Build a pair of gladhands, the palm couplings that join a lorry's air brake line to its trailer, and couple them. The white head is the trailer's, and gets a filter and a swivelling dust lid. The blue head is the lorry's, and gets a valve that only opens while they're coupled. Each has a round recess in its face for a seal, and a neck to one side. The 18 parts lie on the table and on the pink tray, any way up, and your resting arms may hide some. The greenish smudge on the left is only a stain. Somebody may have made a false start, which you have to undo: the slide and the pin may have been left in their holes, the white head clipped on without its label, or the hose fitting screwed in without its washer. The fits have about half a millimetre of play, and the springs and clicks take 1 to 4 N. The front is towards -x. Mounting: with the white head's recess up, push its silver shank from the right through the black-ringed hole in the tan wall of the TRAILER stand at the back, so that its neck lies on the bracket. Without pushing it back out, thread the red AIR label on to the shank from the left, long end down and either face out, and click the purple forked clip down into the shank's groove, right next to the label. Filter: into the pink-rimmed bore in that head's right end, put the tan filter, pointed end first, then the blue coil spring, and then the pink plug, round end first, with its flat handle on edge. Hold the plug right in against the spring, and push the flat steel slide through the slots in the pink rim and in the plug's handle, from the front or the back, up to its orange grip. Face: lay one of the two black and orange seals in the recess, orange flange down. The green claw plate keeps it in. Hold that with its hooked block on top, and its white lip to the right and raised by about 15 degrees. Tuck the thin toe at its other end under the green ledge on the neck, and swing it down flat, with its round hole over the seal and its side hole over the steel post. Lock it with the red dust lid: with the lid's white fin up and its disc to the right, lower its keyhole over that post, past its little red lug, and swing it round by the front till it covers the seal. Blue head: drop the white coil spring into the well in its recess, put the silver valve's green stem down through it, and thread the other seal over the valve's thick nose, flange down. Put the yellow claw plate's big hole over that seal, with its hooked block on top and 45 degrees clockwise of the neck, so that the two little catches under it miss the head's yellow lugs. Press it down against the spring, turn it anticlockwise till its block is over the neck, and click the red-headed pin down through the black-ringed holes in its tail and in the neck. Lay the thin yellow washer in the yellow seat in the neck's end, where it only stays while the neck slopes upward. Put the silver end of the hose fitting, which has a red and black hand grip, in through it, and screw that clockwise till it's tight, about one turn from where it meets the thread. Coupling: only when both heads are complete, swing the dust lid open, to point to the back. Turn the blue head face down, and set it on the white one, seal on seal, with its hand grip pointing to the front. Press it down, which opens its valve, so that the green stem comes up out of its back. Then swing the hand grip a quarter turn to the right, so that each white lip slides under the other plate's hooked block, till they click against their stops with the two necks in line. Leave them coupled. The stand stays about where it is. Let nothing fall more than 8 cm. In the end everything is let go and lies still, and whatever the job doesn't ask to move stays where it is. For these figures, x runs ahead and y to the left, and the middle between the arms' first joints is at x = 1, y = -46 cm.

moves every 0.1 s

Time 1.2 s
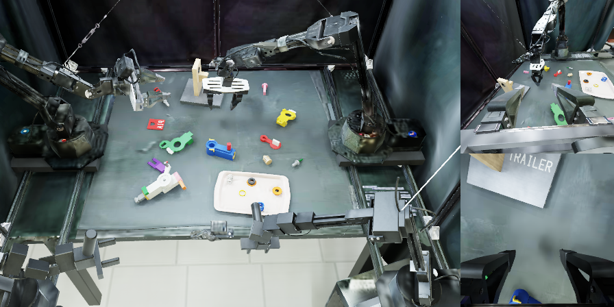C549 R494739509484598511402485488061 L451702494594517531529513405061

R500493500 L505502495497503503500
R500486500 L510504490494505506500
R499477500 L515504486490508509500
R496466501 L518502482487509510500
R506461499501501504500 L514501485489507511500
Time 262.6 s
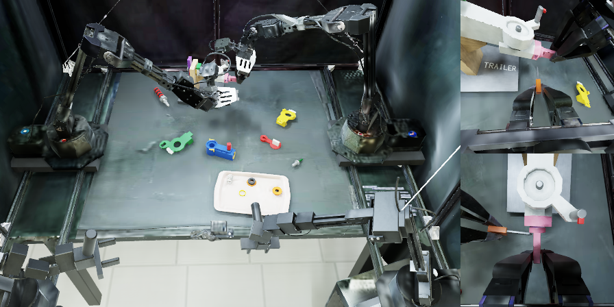C549 R509732537473596505484500401008 L499739522541556572590463478009

R496500501
R496501501
R495501501
R494500501
R494500501499500500493
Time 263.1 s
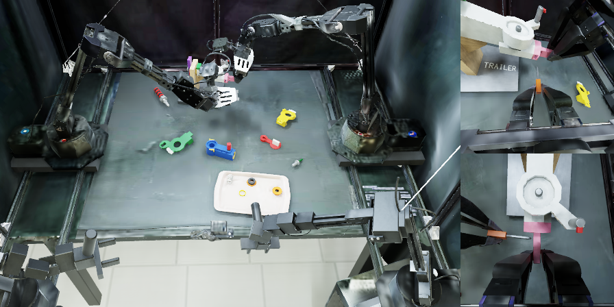C549 R507732537473596505484500401008 L499739522541556572590463478009

R494500501
R496500500
hold
hold
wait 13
R499500501 L495487496501500500491
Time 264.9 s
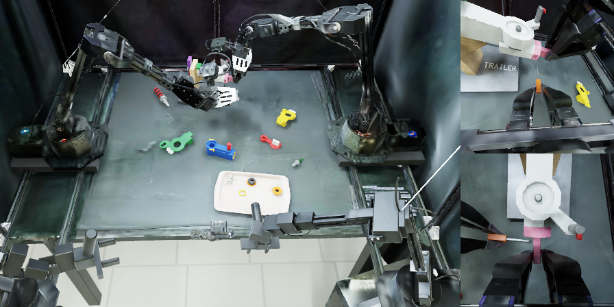C549 R506732538473596504484499401008 L499739522541556572590463478009

R497500501 L491472493503501499491
R498500500 L492474494502501499491
R497499500 L491472490503502499491
R497500500 L486469489503502499491
R497500500 L484463487503502498491
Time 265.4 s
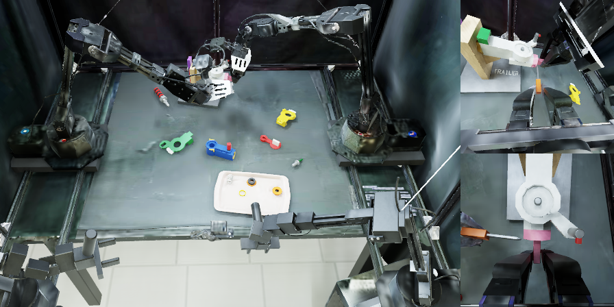C549 R505732538473596504484499401008 L494727519543553573589462475009

R497500500 L482462487504502499491
R496499501 L480464487505501500491
R496499500 L479466488505501501491
R497500500 L481472489507499507491
R497500500 L484479490509498512491
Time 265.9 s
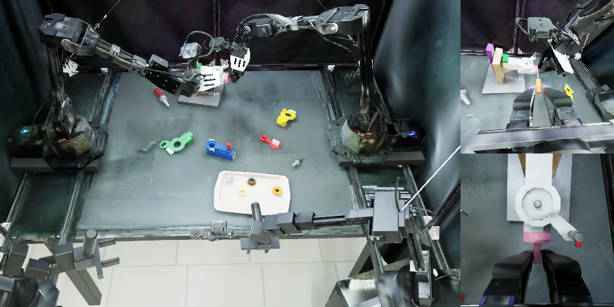C549 R505732538474596503484499401008 L486713515541548577590468472009

R497499500 L498503495508496516491
R498500500 L513519499506495516491
R497500500 L515524502504496512491
R497500500 L514527502503496510491
R497499500 L514526502502497509491
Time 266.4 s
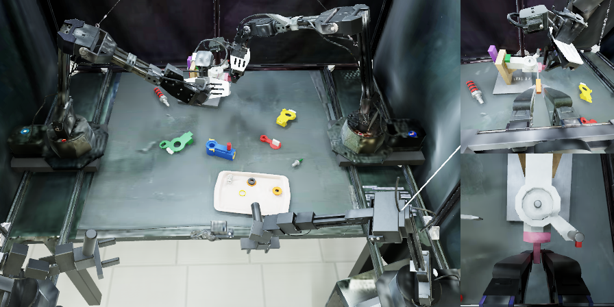C549 R505732538474596503484499401008 L489719515527548583596488476009

R497499500 L513526502502498508491
R497499500 L511522503501499507491
R497499500 L509519502501499506491
R497499500 L507512502501499503491
R497499500 L505509505501499502491
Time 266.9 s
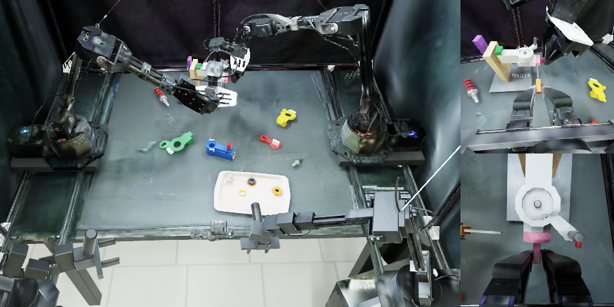C549 R504732538474596503484499401008 L492727515521549585597497477009

R497499500 L505508506501499502491
R497499500 L505508507
R497499500 L504507507501499502491
R497499500 L505506506501499503491
R497499500 L505506506
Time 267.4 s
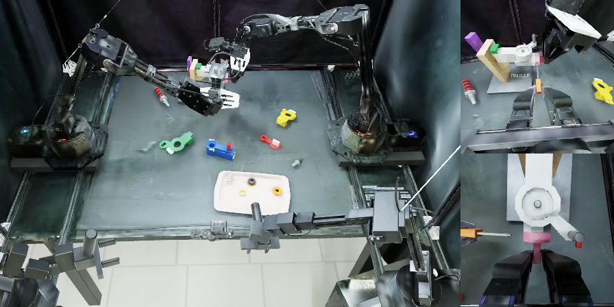C549 R504732538474596503484499401008 L493730517519549585598500479009

R497499500 L504505505
R497499500 L502503504
R497499500 L502502503
R497499500 L502501502
R497499500 L501501502
R497499500 L502501502
R497499500 L502501502
R497499500 L501501502
R497499500 L502501502
R497499500 L502501502
R498500500 L502501502
R497499500 L502501502
R497499500 L502501502
R498500500
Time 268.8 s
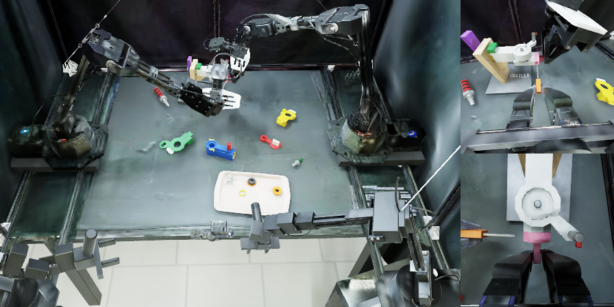C549 R504733538474596503484499401008 L494732518518549586598500479009

R497499500
R497499500
R497499500
R497498500
R497499500
R497499500
R497499500
R498499500
R497499500
R497499500
R497499500 L499500503
R497499500 L500501504499500501491
R497499500 L501500506
R497499500 L501500507499499501491
R497499500 L500500504
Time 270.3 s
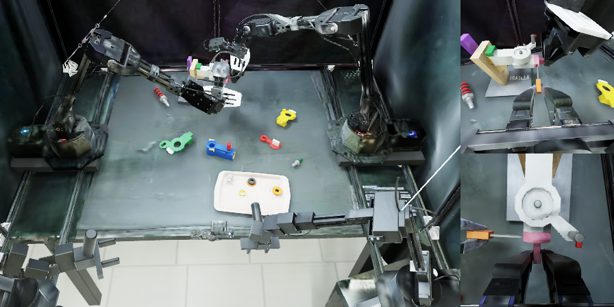C549 R504733538474596503484499401008 L495731520518549585598501479009

R498499500 L500501501
R497499500
R497498500
R497499500
R497499500
R498499500
R497499500
R497499500
R497499500
R497499500
R497499500
R497499500
R497499500
R498499500
R497499500
R498499500
R498499500 L500500501
R497499500 L500501503
R497499500 L501500505
R497499500 L501500505
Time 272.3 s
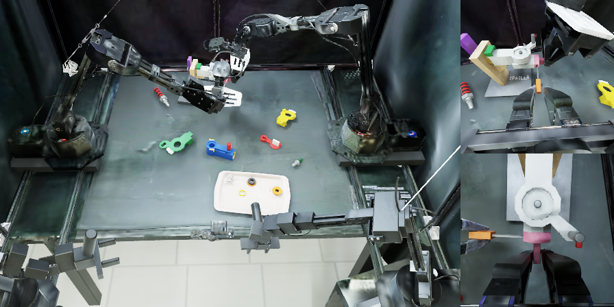C549 R504733538474597503484499401008 L495732521517550585598502479009

R498499500 L501500506
R497499500 L501500507
R497499500 L501500509
R497499499 L501499510
R497498499 L501500511
R497498498 L500500511
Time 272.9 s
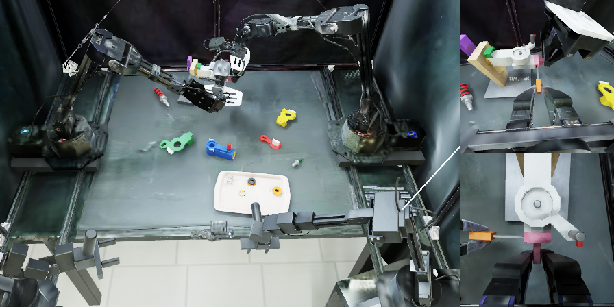C549 R505733539474597504484500401008 L495732522517550585598502479009

R497498498 L500500512
R497499497 L501499513
R497499497 L500499512
R497499497 L500499512
R497499497 L500499512
R497499497 L499499512
R497499497 L500498512
R497499497 L500498512
R497499497 L499499512
R497499497 L499499512
R497499497 L499499512
R497498497 L499499512
R497499497 L499499512
R497499497 L499499512
R497499497 L499499512
R497499497 L499498512
R497498497 L499498512
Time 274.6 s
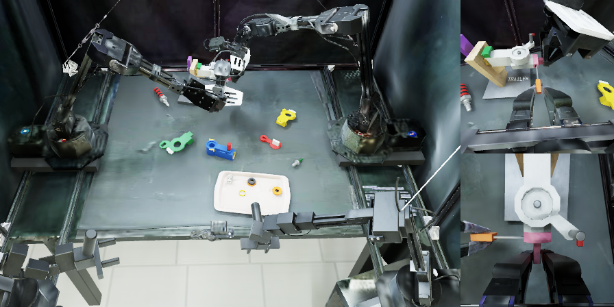C549 R505733539474596504484500401008 L496732522518550585598502479009

R497499497 L499498512
R497499497 L499498512
R497499497 L499498510500498500491
R497499497 L498499507499498500491
R497498497 L498499506
R497499497 L498499503499498499491
R497499497 L498499501498499499491
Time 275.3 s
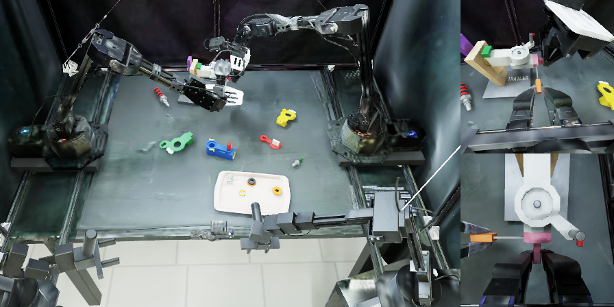C549 R505733539474596504484500401008 L496732522517551584598501479009

R497498497 L498499499
R497499497 L498499501
R497499498 L498498502
R497499497 L498498503
R497499497 L498498503
R497498497 L499498502
R497499498 L498497502
R497499497 L498497502
R497498498 L499497502
R497499497 L499497502
R497499497 L499497502
R497499497 L498498502
R497499497 L499497502
R497499497 L498497502
R497499497 L498497502
R497499497 L498498502
R497499497 L498498502
R497499497 L498498502
R497499497 L498498502
R497499497 L498498502
R497498497 L498497502
R497499497 L499497502
R497499497 L498498502
R497499497 L498498502
R497499497 L498498502
R497499497 L499497502
R497498498 L498497502
R497499497 L498497502
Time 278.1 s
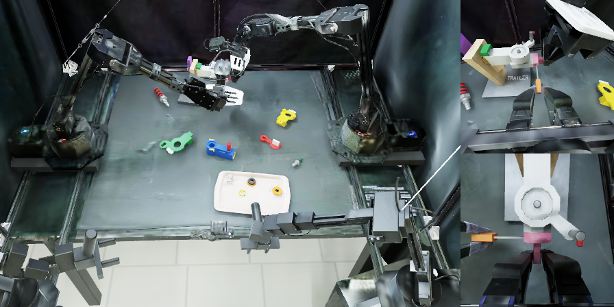C549 R505733539474596504483500401008 L496733522517552584598501480009

R497499497 L499498500498499499491
R497498497 L498498498497499500491
R497498498 L498498496496499500491
R497499497 L498498494496499500491
R497498498 L499497496
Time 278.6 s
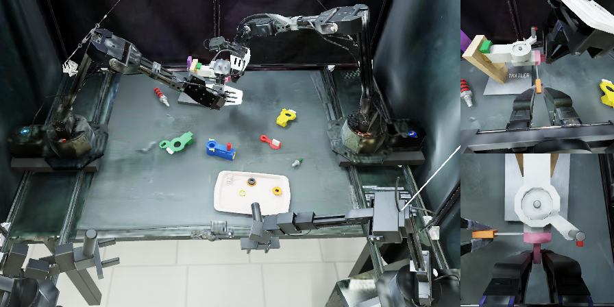C549 R505733539474596504483500401008 L495734522515556581598501481009

R497499497 L501494495
R497499497 L502493495
R497499497 L502493496
R497498498 L503494495
R497499497 L502494496
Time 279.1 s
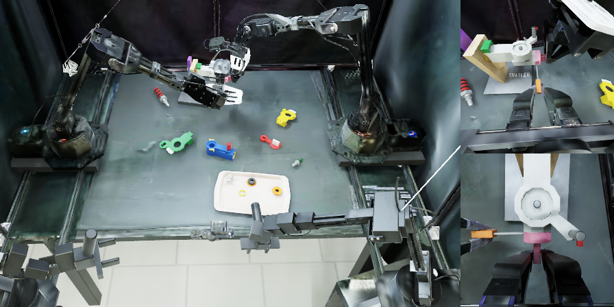C549 R505733539474596504483500401008 L495733522515557581598501482009

R497498498 L502495496
R497499497 L502496496
R497499497 L502496495
R497499498 L501496496
R497498498 L501496496
R497499497 L501497497
R497499497 L501497497
R497499497 L501497497
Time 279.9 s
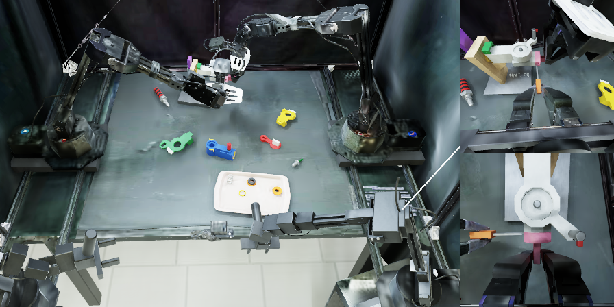C549 R505733539474596504483500401008 L495732522515557581598500482009

R497499497 L501498498
R497499497 L501499497
R497498498 L501499497
R497498498 L501499497
R497498498 L501499497
R497499498 L501499497
R497499497 L501499498
R497499497 L501499498
R497499497 L501499498
R497499497
R497499497
R497499497
R497498498
R497499497
R497499497
R498499497
R497499497 L500500502500500499491
R497498498 L501499503499501498491
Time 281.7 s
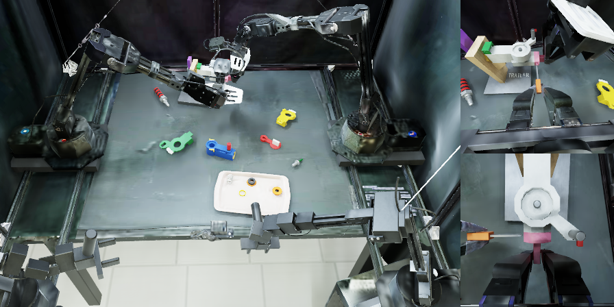C549 R505733539474596504483500401008 L495732521516557581598500481009

R497499497 L502498503
R497499498 L500500503
R497499497 L498502503
R497499497 L497502504
R497499497 L497502504
R497499497 L498502503
R497498498 L497501504
R497499497 L497501504
R497499497 L497501504
R497499497 L497501504
R497498498 L497502504
R497499497 L497502503
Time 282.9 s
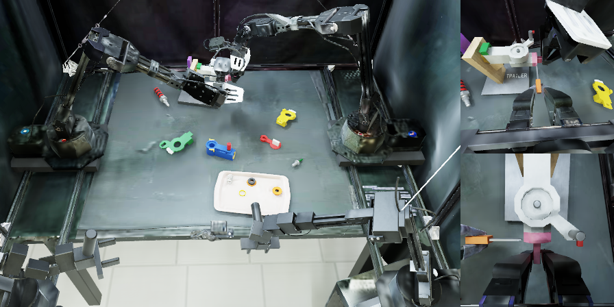C549 R505733539474596504483499401008 L496731521518557580598498480009

R497498498 L498502502
R497499497 L498502500
R497499497 L498502501
R497499497 L498502500
R497498498 L498502501
R497499497 L499501501
R497499497
R497499497
R497499497
R497499497
R497498498
R497499497
R497499497 L498502499
R497499497 L497503497
R497498498 L498501497
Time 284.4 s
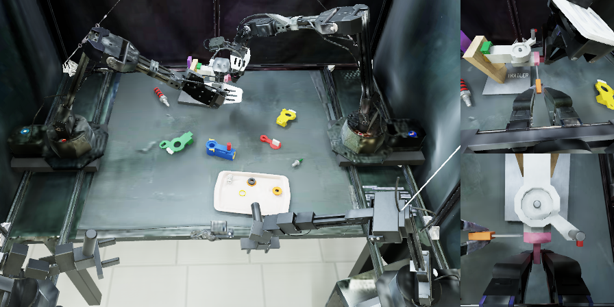C549 R505733539474596504483499401008 L495732521517557580598498480009

R497499497 L500499497
R497499497 L501499497
R497499498 L501499498
R497499497 L501499498
R497499497 L501499498
R497499497 L501499498
R498499497 L501499497
R497499497 L501499497
R497498498 L501499498
R497498498
R497498498
R497498498
R497498498 L501499498
R497499497
R497499497
R497499497
R497499497
R497499497
R497499497
R497498498
R497499497
R497499497
R497498497
R497499497 L501500501
R497499497 L501500503
R497499497 L502500503
R497499497 L502500502
R497499497 L502500502
R497499497 L501499502
R497499497 L501500502
R497499497 L502500502
R497499497 L502500501
R497499497
R497498498
R497499497
R497499498
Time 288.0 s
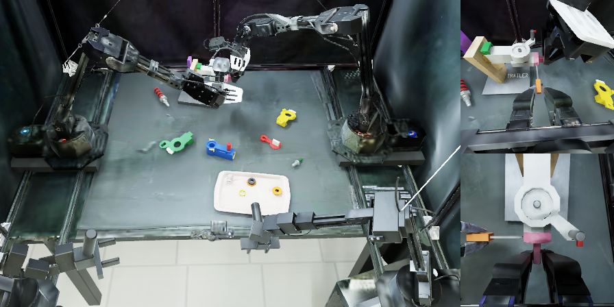C549 R505733539474596504483499401008 L495732521518557580598498480009

R497499497
R497499497
R497499497 L500502501
R498499497 L499502502
R497498498 L499502502
R497498498 L499502502
R497499498 L499502501
R497498498 L499502501
R497499498 L499502501
R497499497 L499502501
R497499497
R497499497
R497499498
R497498498
R497499498 L499502499
R497499497
R497499498
R497499497
R497499497
R497499498 L499502500
R497498498 L498502502
R497499498 L498502502
R497499497 L498502501
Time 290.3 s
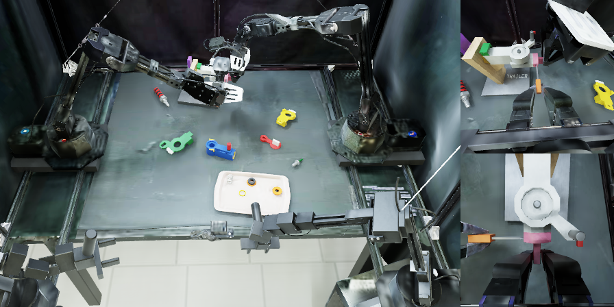C549 R505733539474596504483499401008 L496731522518557580598498480009

R497499498 L498502500
R497499498 L498502500
R497499498 L498502500
R497499498 L498502500
R498499497 L498501501
R497499498 L499502500
R497499498 L499501500
R497499498 L500500500
R497499498
R497499498
R497499498
R497499498
R497499498
R497499498
R497499498
R497499498 L500499501
R497499498 L500500502
R498499497 L500499502
R497499498 L500500503
R498499497 L500500503
R497499498 L500500503
R497499498 L500500503
R497499498 L500500504
R497499498 L500499505
R497499498 L500499505
R497499498 L500499505
R497499498 L499500505
R498499497 L499499505
R497499498 L500498505
R498499497 L500499505
R497499498 L499499505
R497499498 L499499505
R497499498 L499500505
R498499497 L499500506
R498499497 L500499505
R497498498 L499499505
R498499497 L499499505
R497499498 L499500505
R497498498 L499500505
R498499497 L499500505
R497499498 L499499505
R497498498 L499499504
R498499497 L499499504
R497499498 L499499504
R497499498 L499499503
R497499498 L499499503
R498499497 L499500503
R498499497 L499499503
R498499497 L499500503
R498499497 L499499503
R498499497 L499499503
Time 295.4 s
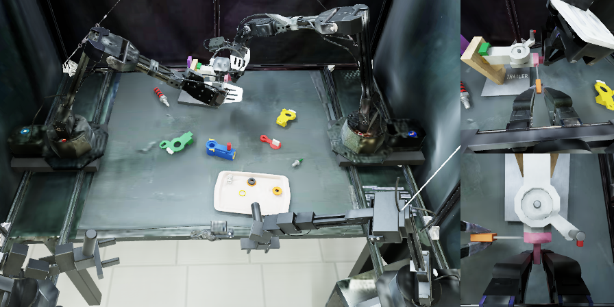C549 R505733539474596504483499401008 L496732522518557580598498480009

R498499497 L499499503
R498499497
R498499497 L501501494
R499499498 L501502493
R499499498 L501500493
R499499498 L501501494
R499499498 L501501496
R499499498 L501501497499500500491
R499499498 L501501499
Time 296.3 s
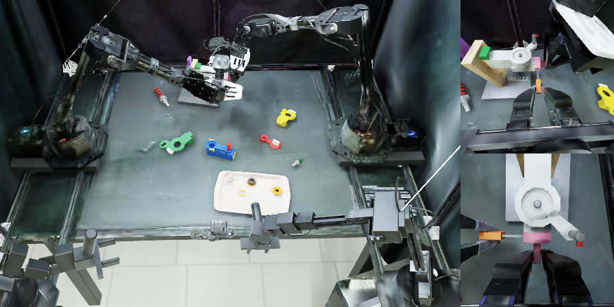C549 R504733539474596504483499401008 L495732525517557580598498481009

R499499498 L501501499
R498498498 L501500500
R499499498 L501501499
L501500500
L501501500499500501491
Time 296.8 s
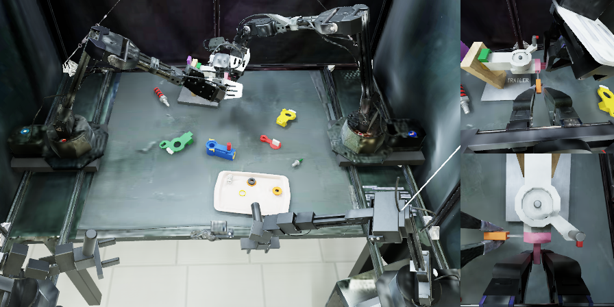C549 R504733539474596504484499401008 L495732526517557580598498481009

L501501500
hold
L500501497
L501501496
L500501496
L501501496
L500501496
L500501496
L500501496
L500501496
L500501496
L500501496
L500501496
L500501496
L500502496
L500501496
L500501496
L501501496
L500501496
L500501496
L500501499
L501501501
L501501503
L501501504
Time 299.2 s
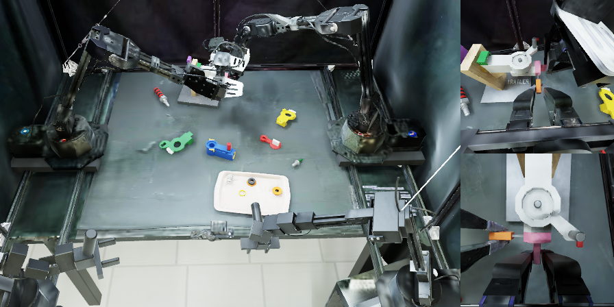C549 R504733538474596504484499401008 L496731528516558580598498481009

L502500505
L501501505
L501501506
L501501505
L501501506499500500491
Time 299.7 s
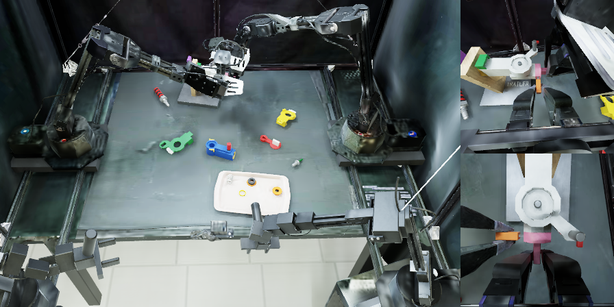C549 R504733538474596504484499401008 L496731530516558580598498481009

L502500507
L501501506
L501501502
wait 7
L500501502
L501500502
L501500502
hold
R500500500 L500501501
